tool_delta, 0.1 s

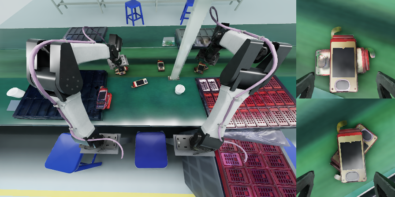R 397 465 506, 22 91 36, 85 0 -53, 75. L -224 474 498, -19 83 53, 94 0 33, 75. Camera 558, -2 91 42, 100 2 0

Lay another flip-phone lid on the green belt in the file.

R503499508499498500501 L498500500500499501501
